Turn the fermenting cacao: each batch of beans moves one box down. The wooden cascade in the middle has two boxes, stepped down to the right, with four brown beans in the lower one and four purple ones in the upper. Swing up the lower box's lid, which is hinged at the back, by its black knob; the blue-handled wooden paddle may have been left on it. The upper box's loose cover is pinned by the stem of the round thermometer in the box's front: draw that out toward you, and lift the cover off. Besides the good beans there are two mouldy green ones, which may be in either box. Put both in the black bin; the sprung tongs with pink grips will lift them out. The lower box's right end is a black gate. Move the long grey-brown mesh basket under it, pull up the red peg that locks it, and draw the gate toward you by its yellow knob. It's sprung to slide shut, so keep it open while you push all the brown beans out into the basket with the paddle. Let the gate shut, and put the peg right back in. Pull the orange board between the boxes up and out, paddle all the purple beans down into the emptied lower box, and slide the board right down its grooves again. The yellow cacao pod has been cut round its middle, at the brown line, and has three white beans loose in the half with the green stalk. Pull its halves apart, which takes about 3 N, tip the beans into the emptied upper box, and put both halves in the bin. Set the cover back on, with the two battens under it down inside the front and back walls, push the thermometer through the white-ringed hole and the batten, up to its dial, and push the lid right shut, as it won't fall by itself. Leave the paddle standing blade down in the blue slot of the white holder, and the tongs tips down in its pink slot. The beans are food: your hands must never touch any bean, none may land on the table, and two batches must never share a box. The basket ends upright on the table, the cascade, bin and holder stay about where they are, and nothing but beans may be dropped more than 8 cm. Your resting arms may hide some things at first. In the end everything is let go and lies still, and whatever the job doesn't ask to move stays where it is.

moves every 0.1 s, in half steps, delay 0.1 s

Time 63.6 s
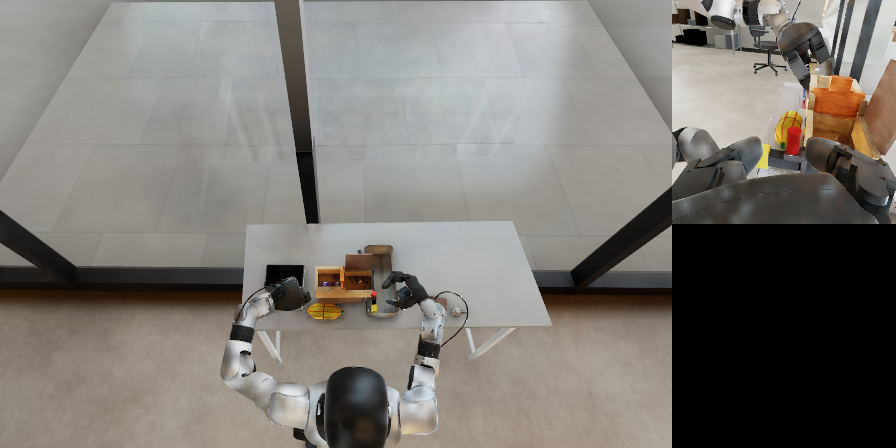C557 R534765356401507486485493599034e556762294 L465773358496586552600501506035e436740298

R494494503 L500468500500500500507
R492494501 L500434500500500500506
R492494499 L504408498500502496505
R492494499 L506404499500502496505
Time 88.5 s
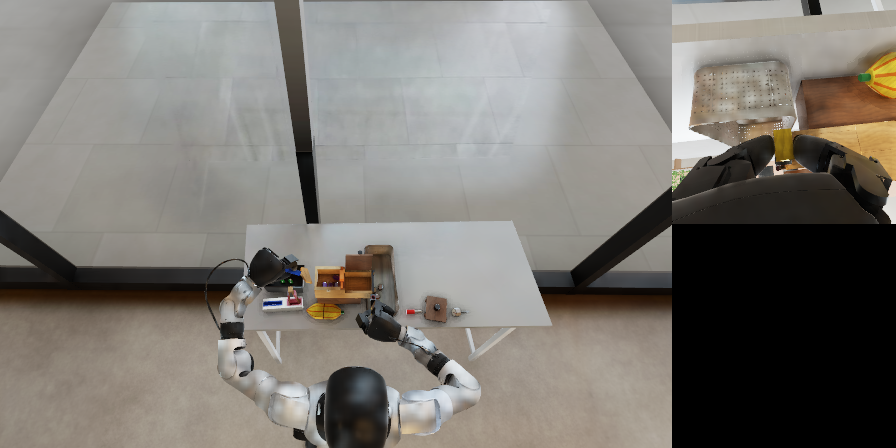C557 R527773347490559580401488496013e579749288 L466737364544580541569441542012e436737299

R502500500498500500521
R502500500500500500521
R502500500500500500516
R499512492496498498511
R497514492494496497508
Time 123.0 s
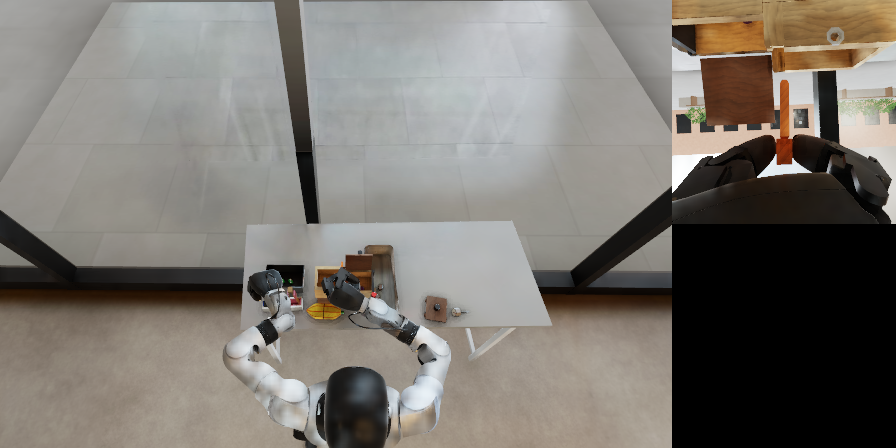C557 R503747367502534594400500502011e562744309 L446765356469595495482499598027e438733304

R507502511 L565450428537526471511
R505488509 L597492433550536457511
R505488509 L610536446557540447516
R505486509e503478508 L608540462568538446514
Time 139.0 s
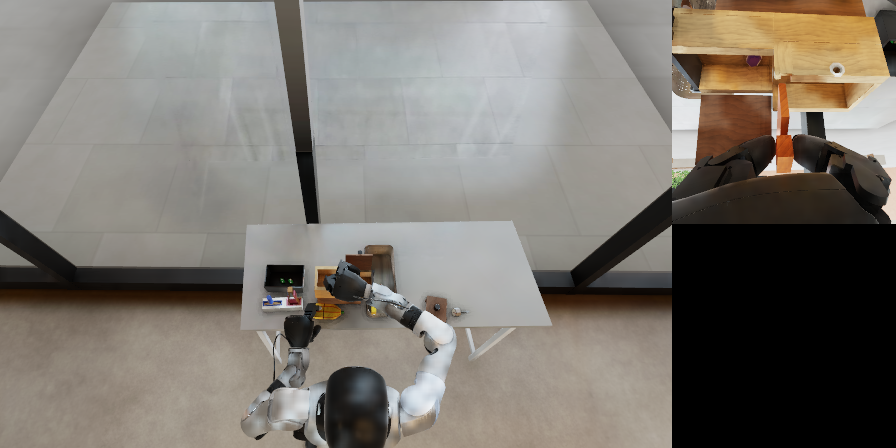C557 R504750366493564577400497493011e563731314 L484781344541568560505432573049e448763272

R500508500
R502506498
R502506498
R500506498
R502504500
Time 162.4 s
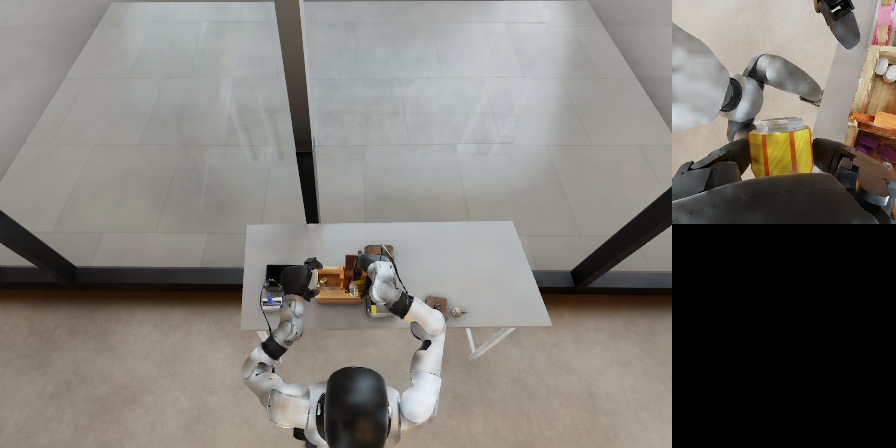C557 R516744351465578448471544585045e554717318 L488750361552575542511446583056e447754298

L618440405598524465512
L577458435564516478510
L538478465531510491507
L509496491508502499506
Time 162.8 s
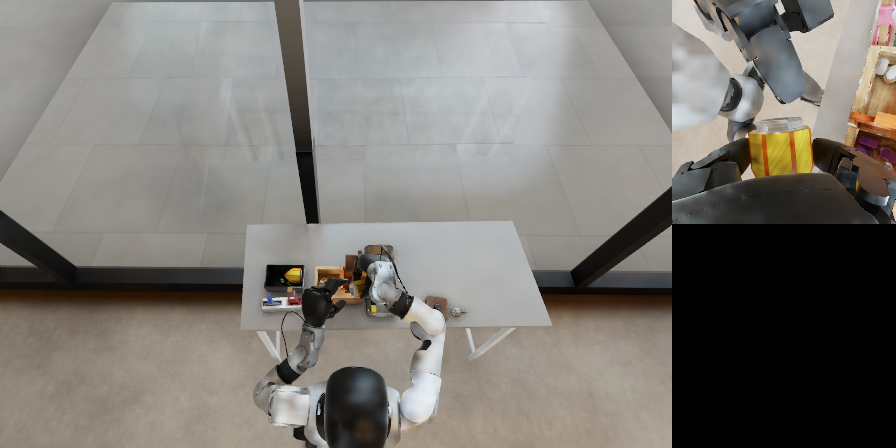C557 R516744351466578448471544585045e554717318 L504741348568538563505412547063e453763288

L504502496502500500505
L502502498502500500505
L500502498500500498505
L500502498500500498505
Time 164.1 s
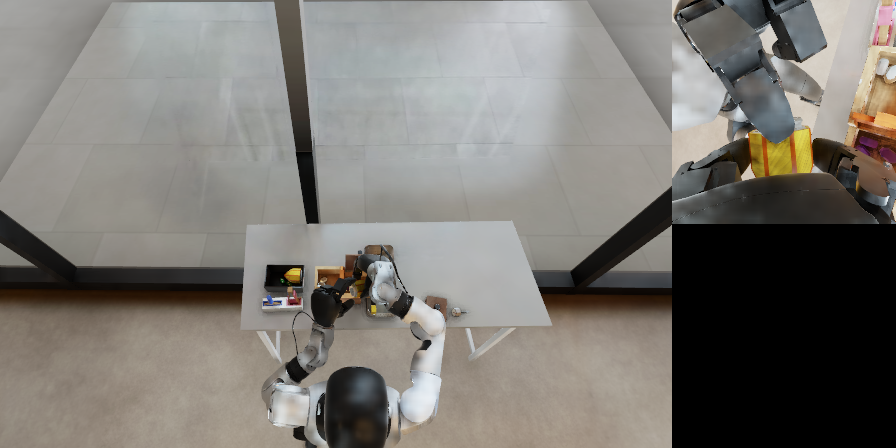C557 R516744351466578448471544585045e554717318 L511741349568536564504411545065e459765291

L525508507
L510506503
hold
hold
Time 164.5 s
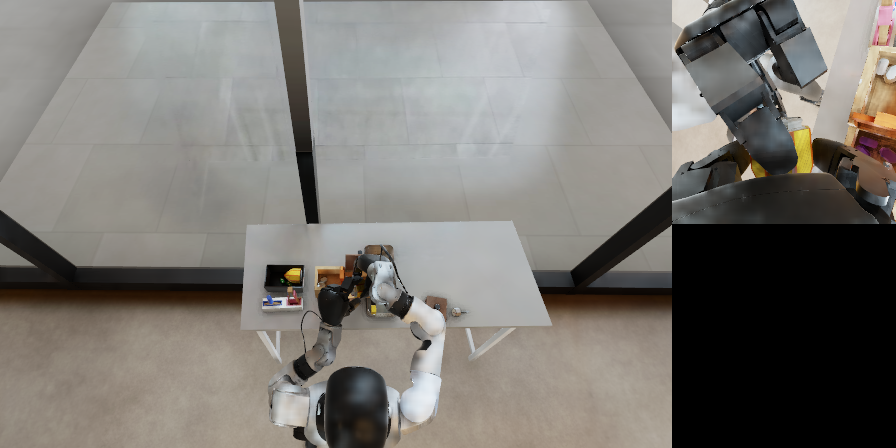C557 R516744351466578448471544585045e554717318 L515742350566537566504411545065e463765293

L502498500500500500460
L502498500500500500460
L502500498500500500460
R502500504 L504504498498502500460
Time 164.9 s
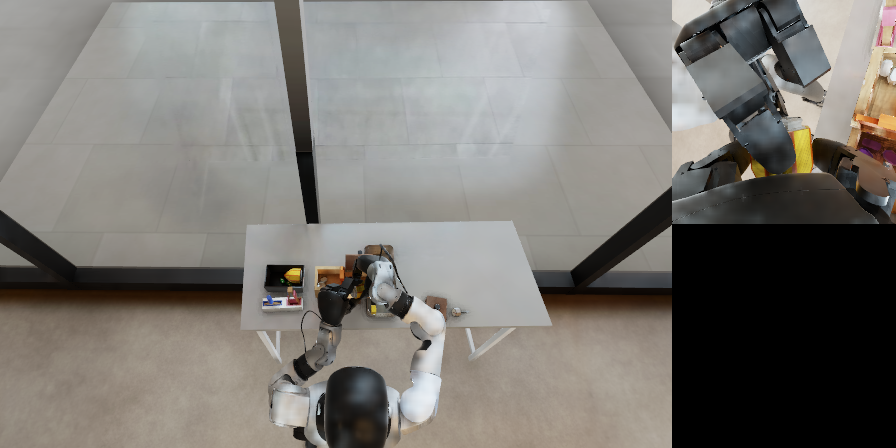C557 R516744350466578447470544584045e554717318 L514742351566536567504410544045e463765293

R502500504 L504504498498502500460
R502500504 L504504498498502500460
L504504498
L502504498
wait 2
R500500502502500498529
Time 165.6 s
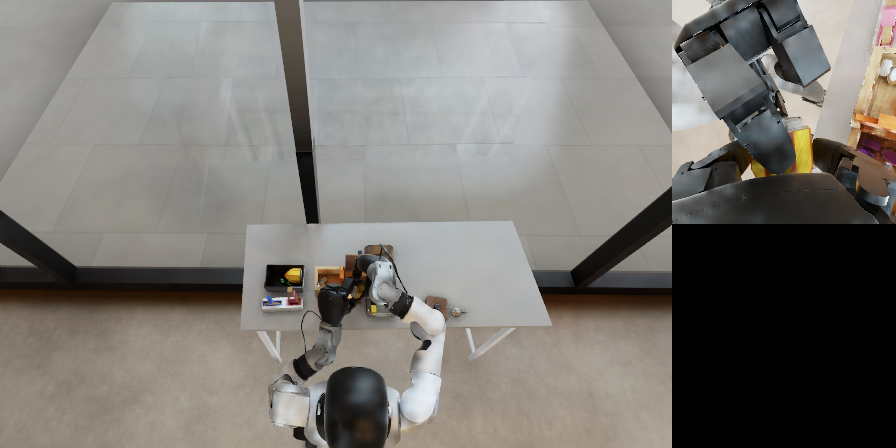C557 R516744350466578447470544585045e554718318 L514742351565536567504410544045e463765293

R500500502502500498529
R500498502500500500525
R499502492494498501516 L498490502
R499502490494498501511 L496490504
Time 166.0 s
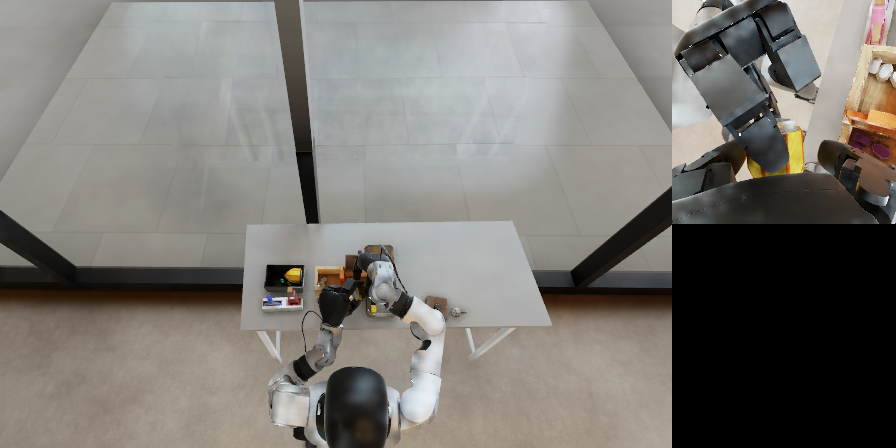C557 R516744352466580451472541587059e554717318 L516744350567538564505412547045e463765293

R497502492494498501508 L496492504
R499502494496500500507 L496492502
R498502498498500500506 L498494502
R498502498500500500506 L498496500
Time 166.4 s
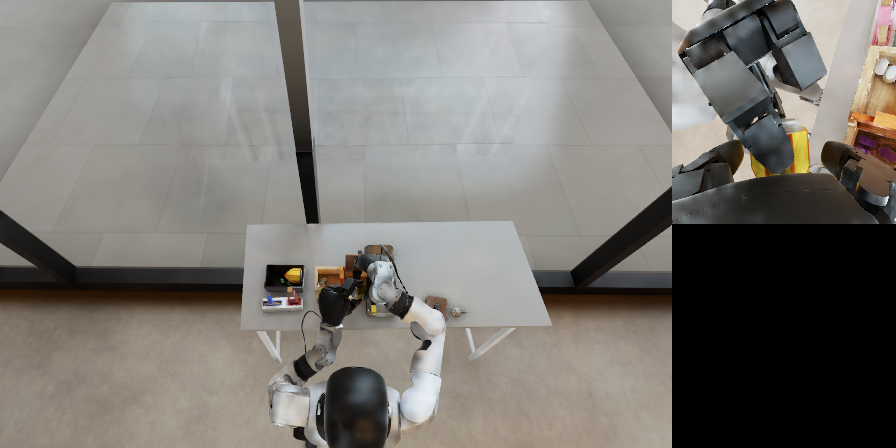C557 R516744351466579449471543585063e554717318 L515743350566537565505411546045e463765293

R500502500500500500506
R500500500500500500505
R500500500500500500505
R500502500500500500505
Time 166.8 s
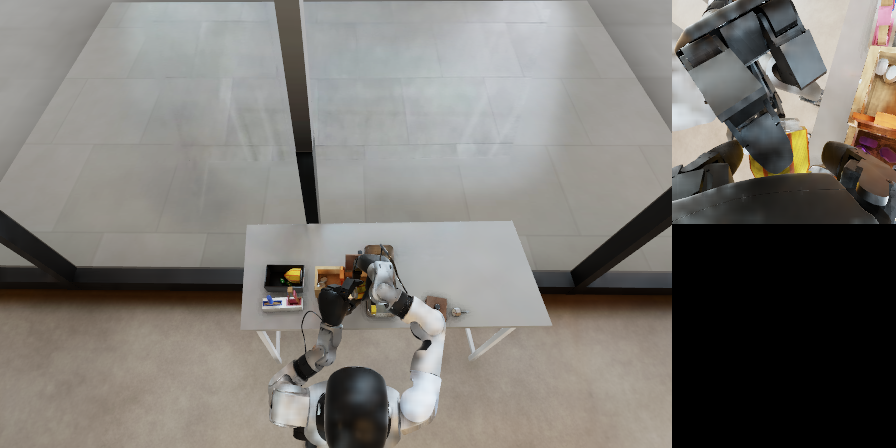C557 R516744351466579449471543585064e555717318 L515742350566536566504411545045e463765293

R500500500500500500505
R500500500500500500505
R500502500500500500505
R500500500500500500505
R529500511500500500505
R556500522500500500505
R576500528500498500505
R575498529500498500505
R591530517515496495496 L454484522481494508490
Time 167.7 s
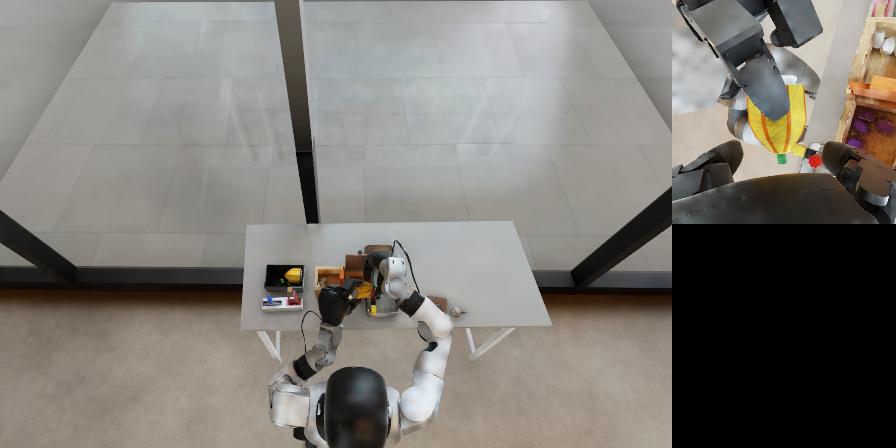C557 R526744355466579448472544585064e560719316 L515742350566536566504411545045e462765293

R606562504529494489500 L410468541462488516490
R611576495540490484492 L376476552450484521490
R601570496546486482493 L372500554444482519490
R600568500548488485488 L370530556444482519490
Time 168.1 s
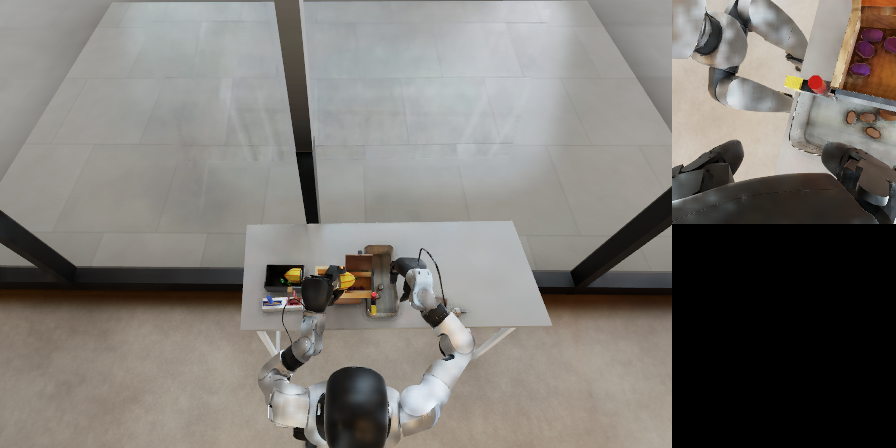C557 R549759355474589462474532591061e575728305 L497740358554561558511426567045e453758298

R602566502548488485490 L374542556444482519490
R604564504548488485486 L374554556446482519490
R608566505548488483489 L376554558448482517490
R612568503548490483485 L378564556450482517490
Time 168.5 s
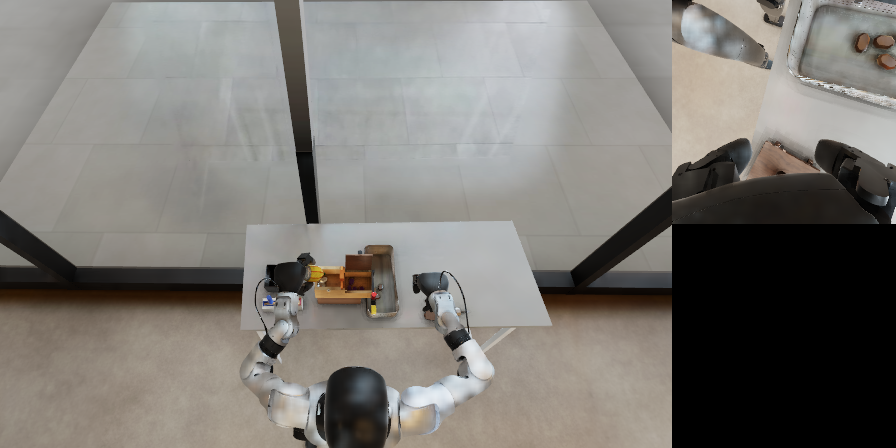C557 R567773353483597482471513595049e583734294 L478748366541581542511450586045e445751300

R616570503546492482489 L380572553452482517490
R578540502529496489493 L389586547456484516490
R540514500513498495500 L395600542458486514490
R510500497 L416596532467488511490
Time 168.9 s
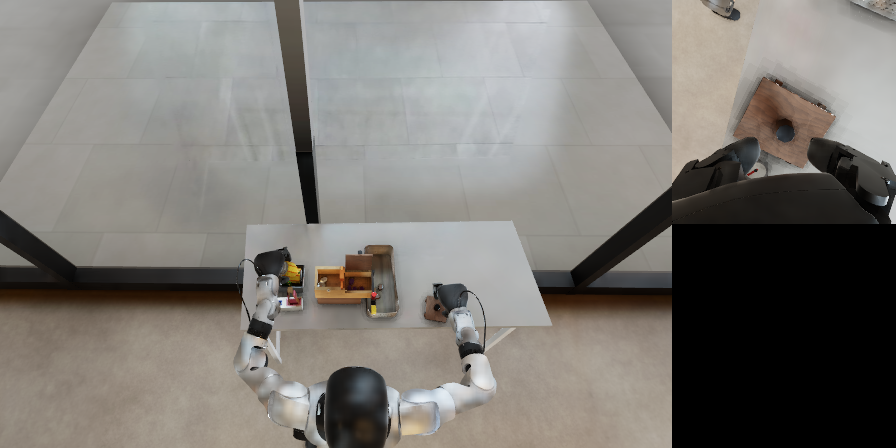C557 R583783354491600503468494594038e584738288 L459761376527594521507476597045e444744304

R506500497 L436590522475490508490
R504500498 L461574510487494505490
R504500498 L476560504496496504490
R504500498 L488530503
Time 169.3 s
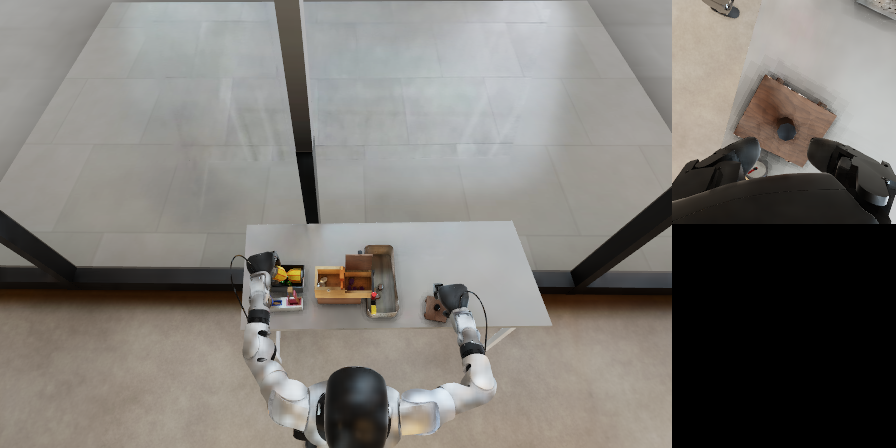C557 R583784354491600504467493594038e584738288 L450777379522597509503490599045e448742310

L495506506
L493494505
L496492504
L496492504
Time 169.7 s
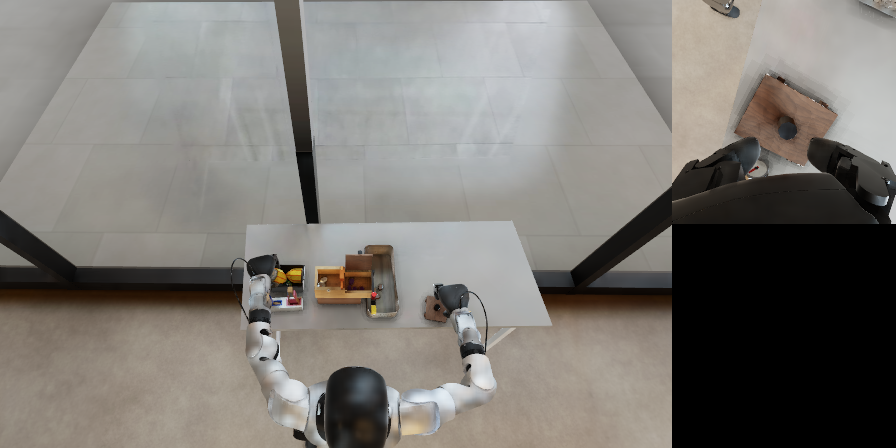C557 R583784354492600504467493594038e584738288 L449781379521597509504490599045e450743311

L498490504
L498492504
L498494502
L498494502
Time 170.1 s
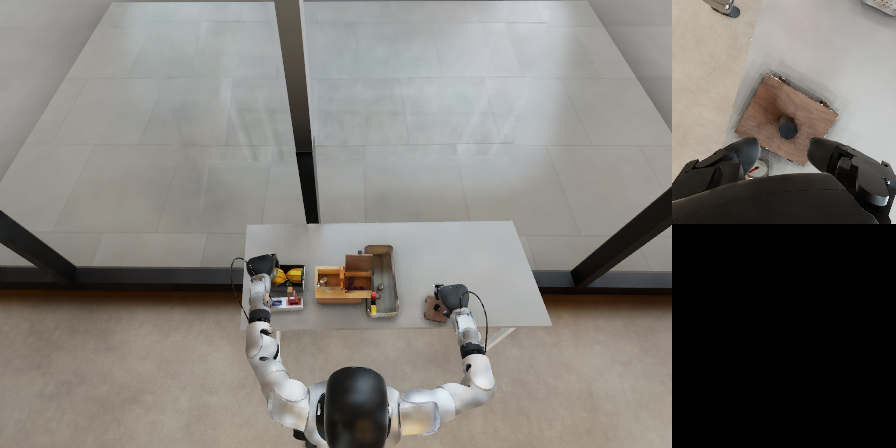C557 R583784354492600504467494594038e585738288 L449780379521597509503490599045e450743311

hold
hold
hold
hold
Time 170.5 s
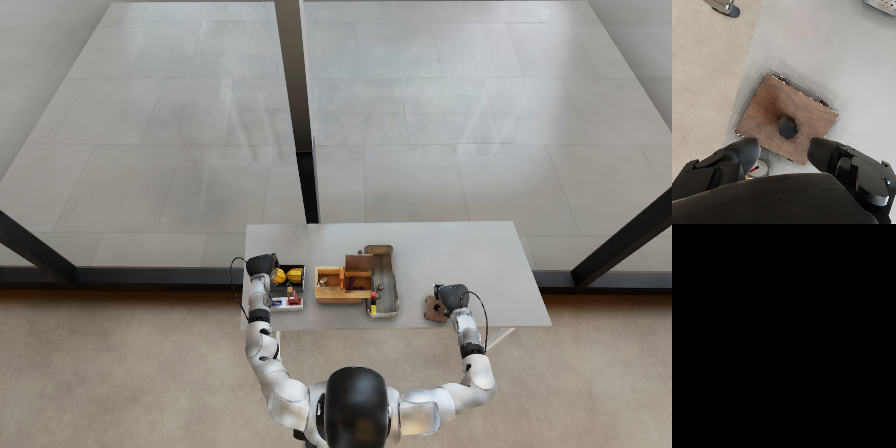C557 R584784354492600504467494594038e584739288 L449780379521597509503490599045e450742311

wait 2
R486508501 L500500500500500500514
R472518501 L500500500500500500511
R474530501 L500500500500500500508
R484538500 L500500500500500500506
R496530500 L500500500500500500505
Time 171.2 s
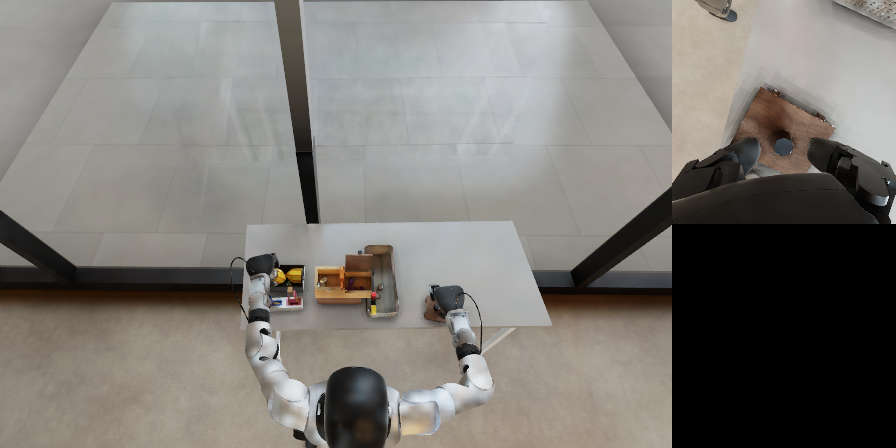C557 R580787354491599505468493594038e584740288 L449780380521597509503490599046e450742311

R500516498 L500502500500500500505
R496508498 L500500500500500500505
R494506499 L500500500498500500505
R494504499500498500463 L500486500498500500505
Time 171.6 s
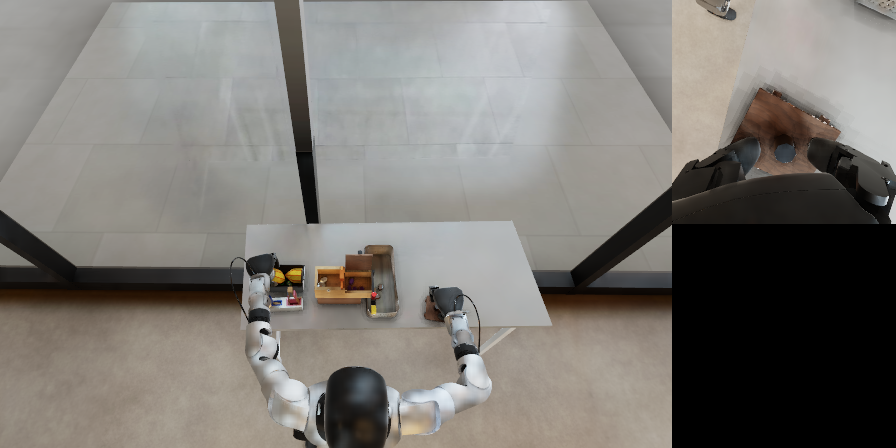C557 R581789354491600505468493595038e583742289 L449779380521597509503490599047e449742311

R494504499500498500463 L498472500
R496502500500498500477 L500462498
R496502500500498500488 L502460498
R496502500500498500488 L498438464500504500500
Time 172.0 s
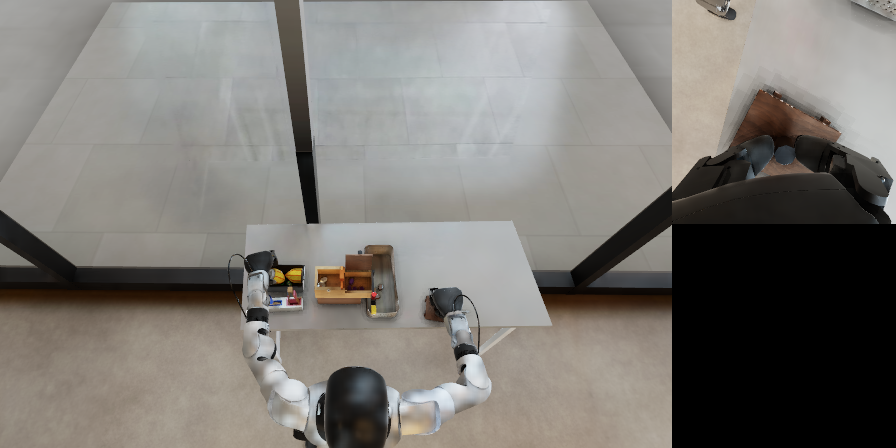C557 R580789354491600505468493594015e583742289 L448774380521597509503490599047e447741309

R498502500500500500488 L489420427498506500500
L481410402496516500500
L480412398494528499500
L462428392490536501500
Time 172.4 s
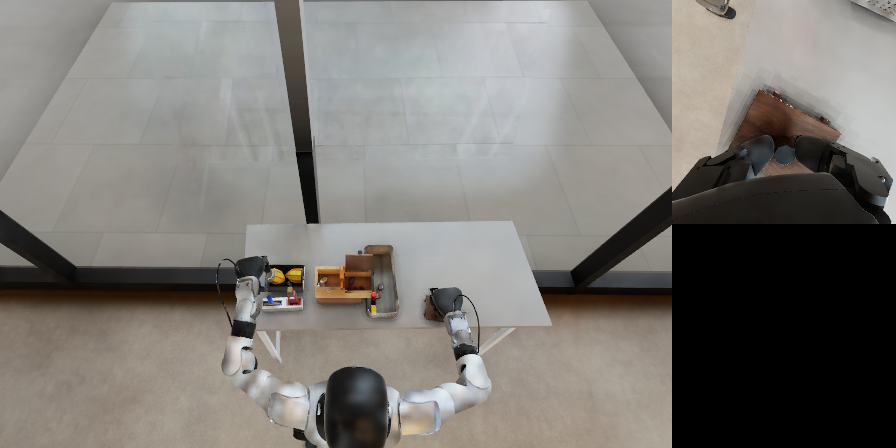C557 R580789354491600505467492594015e583742289 L443763366519598504508495600047e436738299

L452438391490544503500
L472456433496532500500
L494470477502516496500
L500484500505502494500
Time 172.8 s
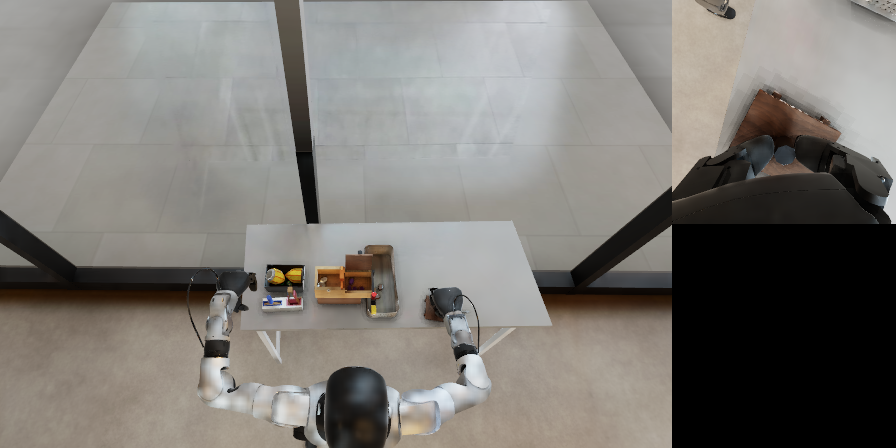C557 R580789354492600505468492594015e583742289 L436754350516599493528502596047e429730286

L494494499
L492496499
L492498497
L494500497
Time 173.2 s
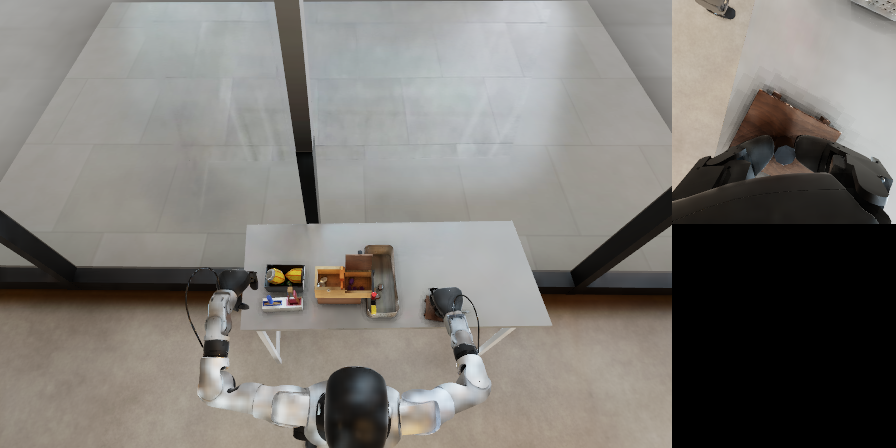C557 R580789354492600505468492594015e583742289 L437753350517598494529501596047e429730286

hold
hold
hold
hold
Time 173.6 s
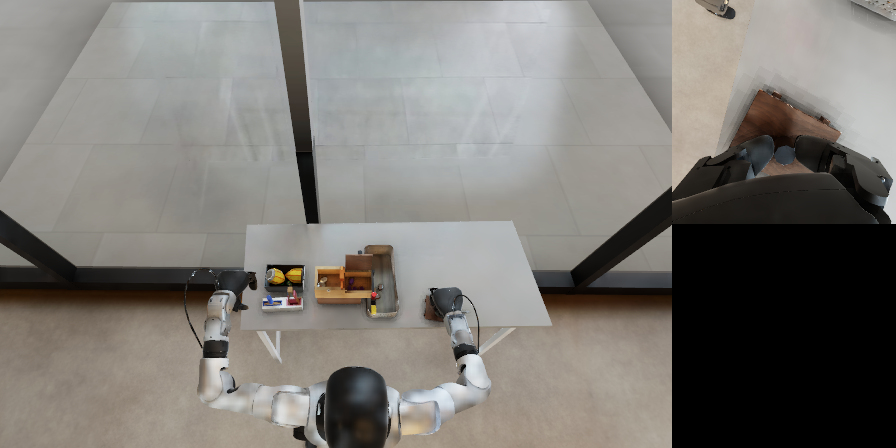C557 R580789354492600505468492594015e583742289 L436753350518598494528500596047e429730286

R498488498
R498474498
R500460500
R507448507
R497412510
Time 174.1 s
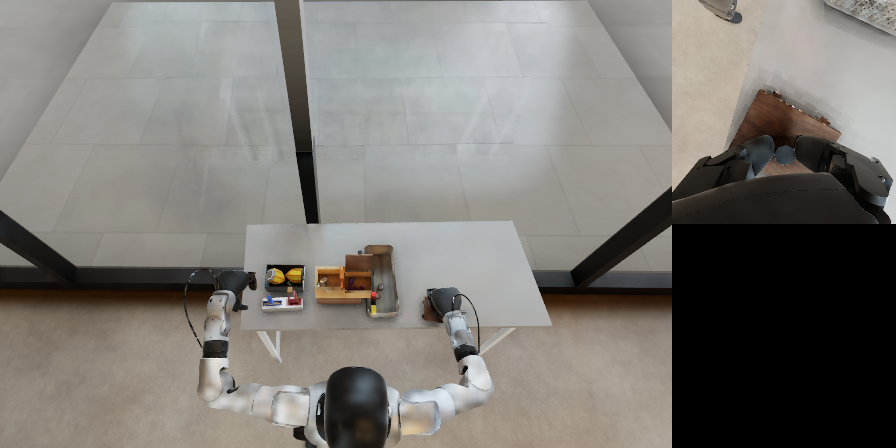C557 R579787353491600502466495594015e584740288 L436753350518598494528501596047e429730286

R481376512506500499490
R436374520510498499490
R397396524510494501490
R377418526510496501490
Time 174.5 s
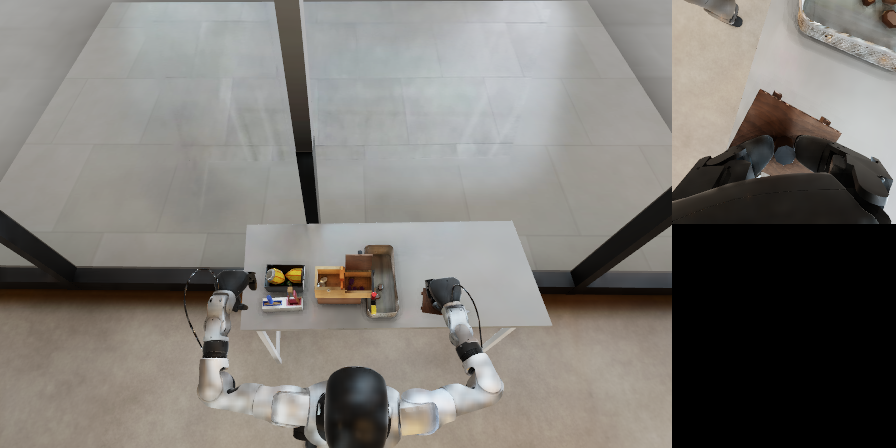C557 R568769355490599503464494593015e585734289 L436753350518598494528501596047e429730286

R377428526510496497490
R379436524511498495490
R383438525511498495490
R385438525513500495490
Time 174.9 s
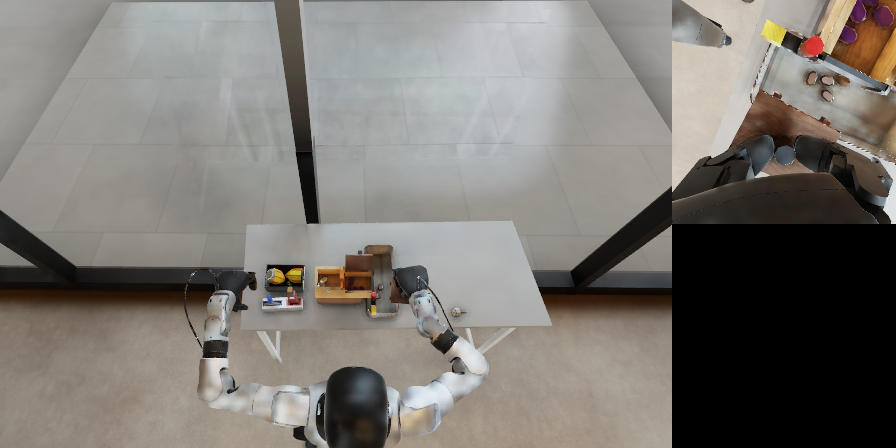C557 R546759358490599505459491591015e579734300 L436753350518598494528501596047e429730286

R385438527513500495490
R385438529512500497490
R386440531510502497490
R388440533510502497490
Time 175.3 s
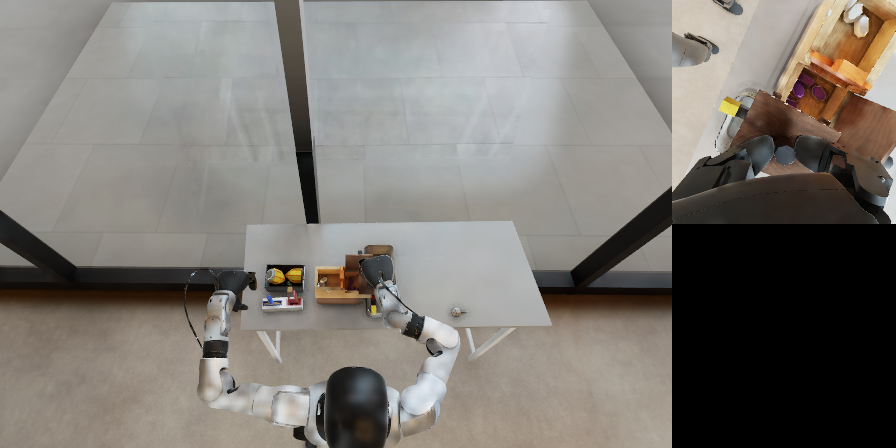C557 R521749362490599509453488588015e563731313 L436753350518598494528501596047e429730286

R386440533512502497490
R388460535512502499490
R388480535512502499490
R435542532508504499490
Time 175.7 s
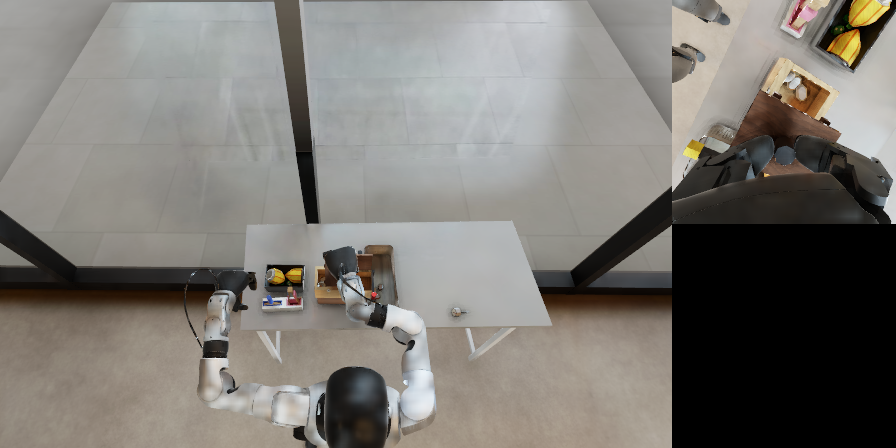C557 R494743365491599512449485585015e541728318 L436753350518598494528501596047e429730286

R479590526508508499490
R508566521508508499490
R505514515512502497490
R505486511510500497490
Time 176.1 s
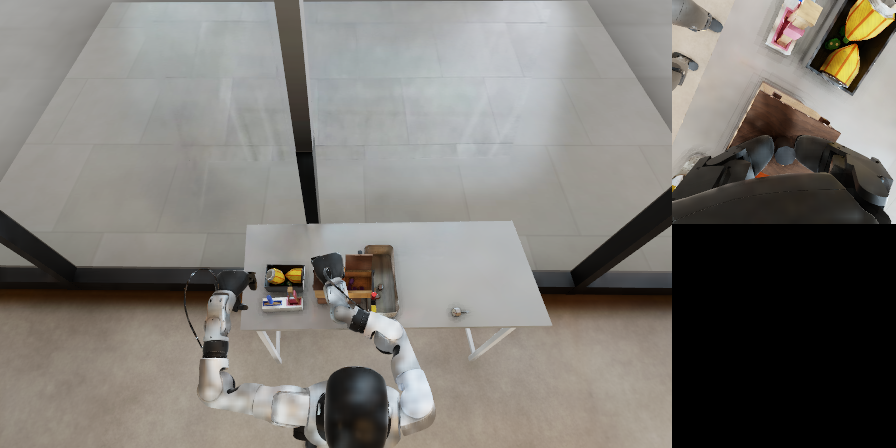C557 R491756367490599512451485586015e533733316 L436753350518598494528501596047e429730286

R501486508508500499490
R503486508508500499490
R503486508508502499490
R501488506508500499490
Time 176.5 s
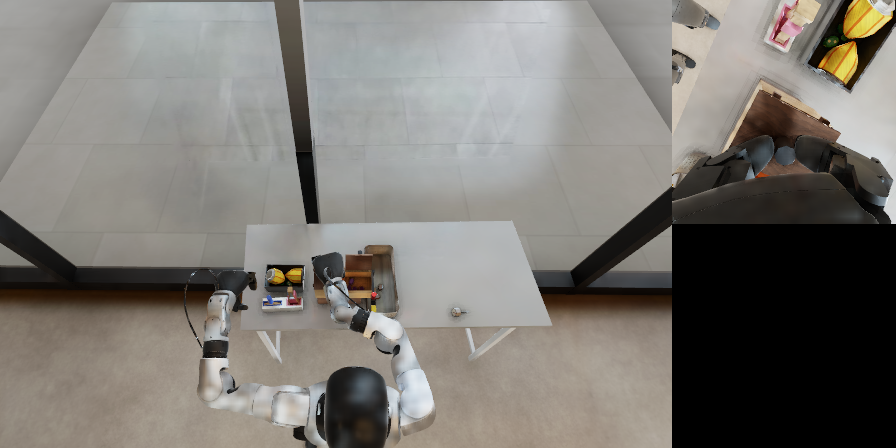C557 R491756368490599513451484586015e533734316 L436753350518598494528501596047e429730286

R502490504
R500494502
R500496502
hold
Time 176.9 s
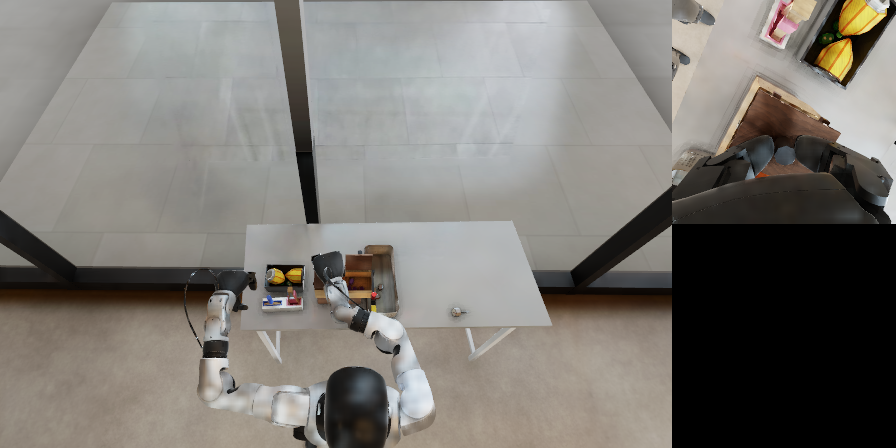C557 R491755368491598516451482585015e533733316 L436753350518598494528500596047e429730286

hold
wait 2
R506502499
R514504499
R516506498
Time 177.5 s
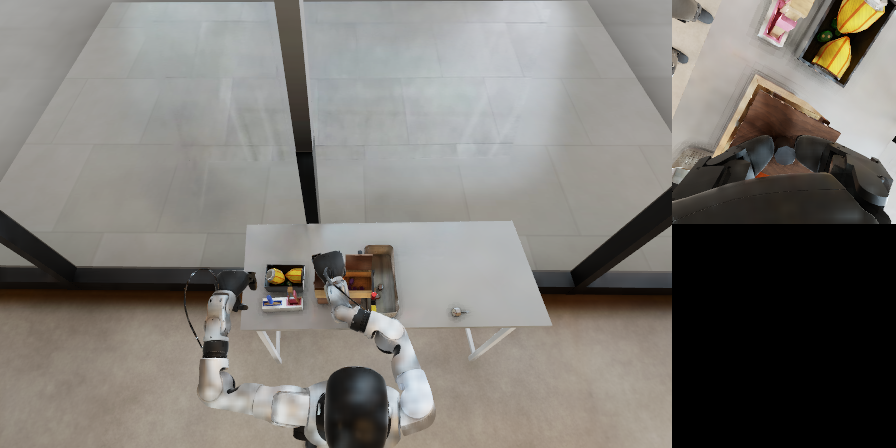C557 R492754369491598517451480585015e534733317 L436753350518598494528500596047e429730286

R516510498
R509514495
R503520494
R501516492496500500490
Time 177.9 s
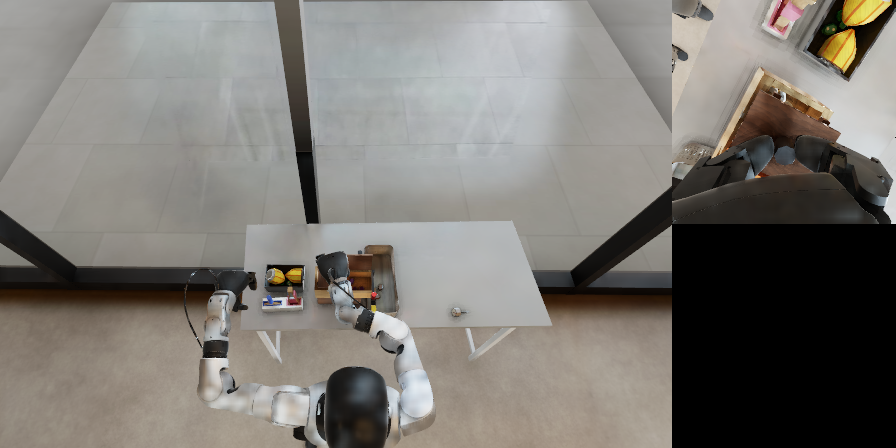C557 R494755369491598517451481585015e536734317 L436753350518598494528500596047e429730286

R499512492494500499490
R499510494488500501490
R500512498484502500490
R498514500478500502490
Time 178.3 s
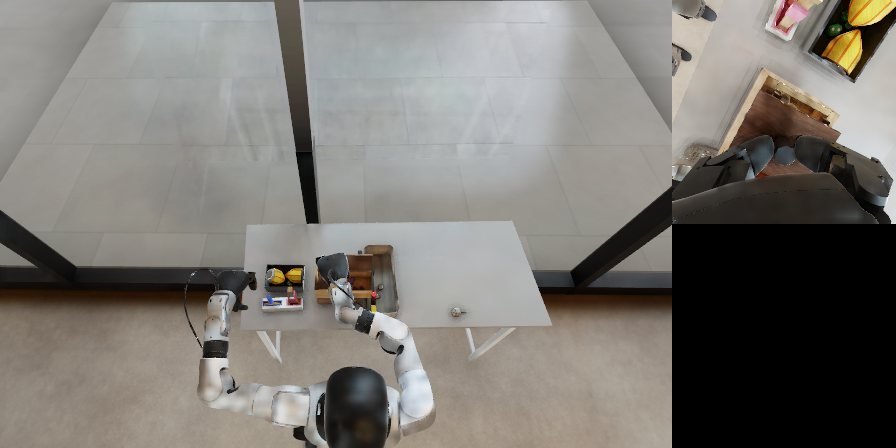C557 R494757368492599515451483586015e536735317 L436753350518598494528500596047e429730286

R498516500478500502490
R498516498484500502490
R498516498490500501490
R498518498
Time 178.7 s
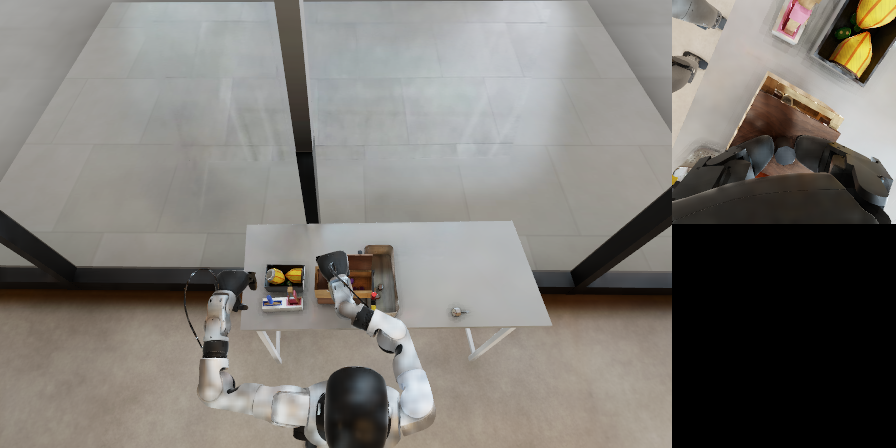C557 R494758369492599506451491587015e534734317 L436753350518598494528500596047e429730286

R498520498
R498516496
R499514494
R499510494
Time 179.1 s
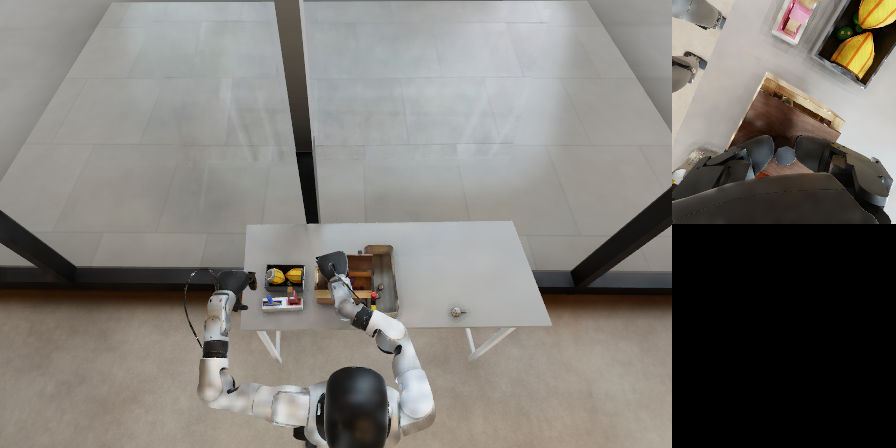C557 R494759369492599506451491587015e534734317 L436753350518598494528500596047e429730286

R498510496
R498510496
R499510494
R499510494
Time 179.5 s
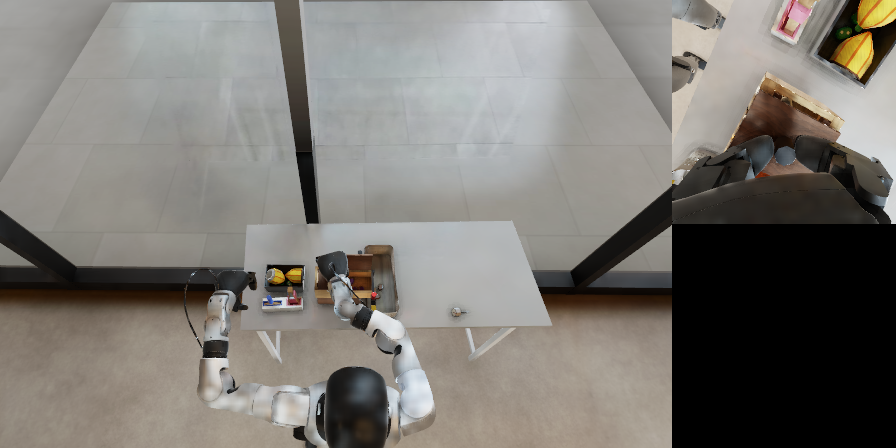C557 R494759369492599506451491587015e534734317 L436753350518598494528500596047e429730286

R499510494
R501508494
R500508496
R500508496
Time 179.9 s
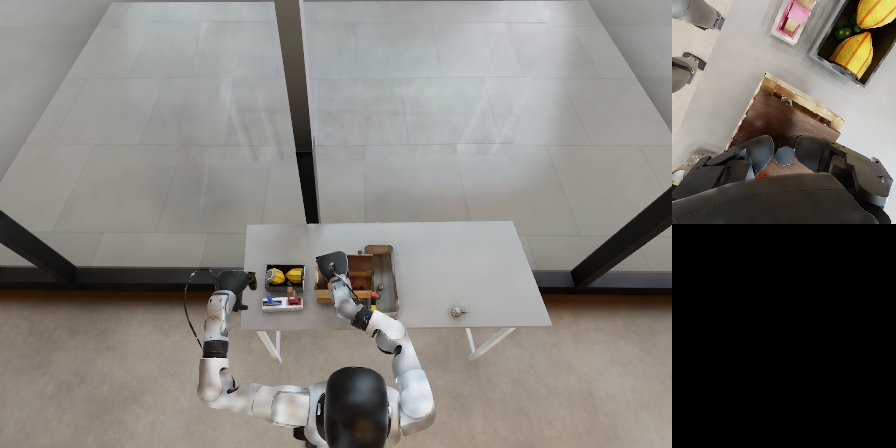C557 R494760369491599506451490587015e534734316 L436753350518598494528500596047e429730286

R500506498
R500506498
R500506498
R502506498
R502506498
R502506498
R500506498
R500506498
R502506498
R502506498
R500502500498500500514
R500498502
R500496504498500500511
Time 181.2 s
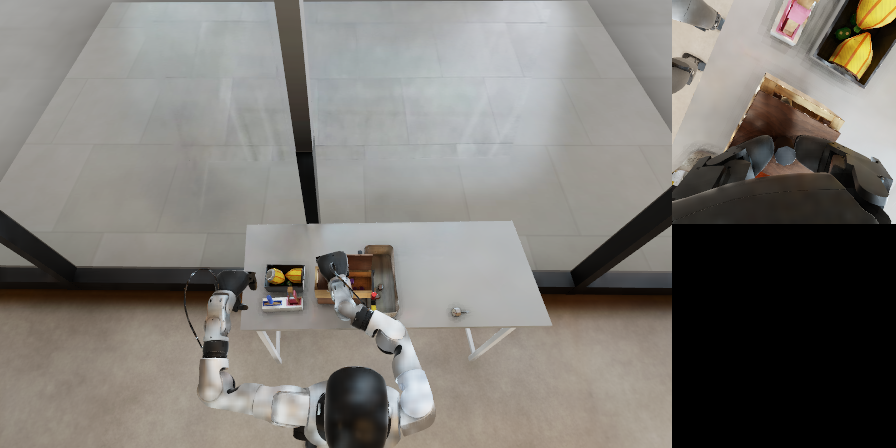C557 R494760369491599505452491587016e534734316 L436753350518598494528500596047e429730286

R498492504500500500507
R500492502502500498515
R500492502502500498515
R500492502502500498513
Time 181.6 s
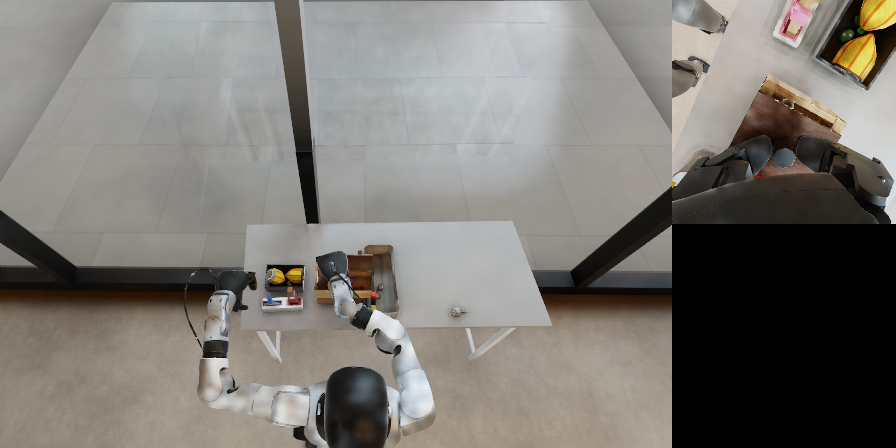C557 R494760369491600503452493587020e533734317 L436753350518598494528500596047e429730286

R500494502502500498511
R500494502504500500510
R502494502504500500509
R500496502502500500508
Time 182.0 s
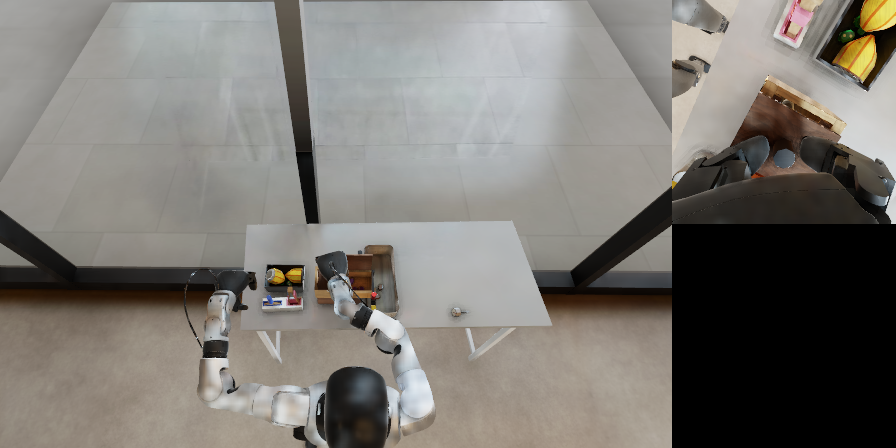C557 R494760368491600503451493587024e533734317 L436753350518598494528500596047e429730286

R502496504502500500507
R502496504502500500507
R502496504502502500507
R502478504502502500506
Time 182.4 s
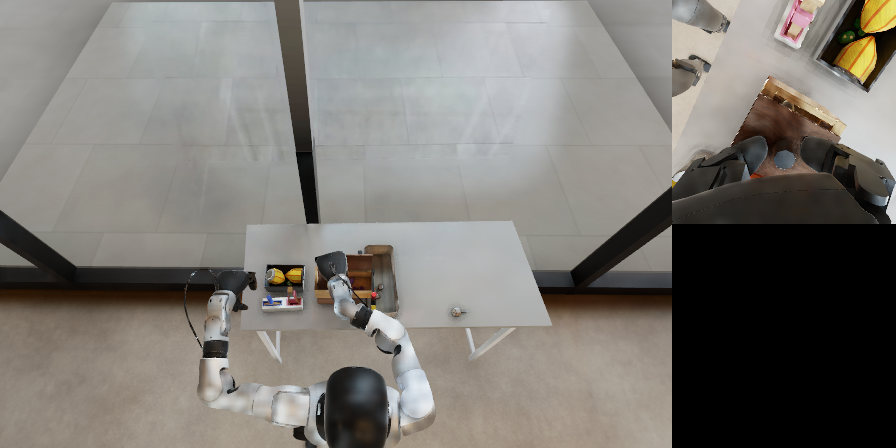C557 R493760368491600503451493587026e533733317 L436753350518598494528500596047e429730286

R502460504502502500506
R498444504502500500506
R494440503502498502506
R496462502502498502505
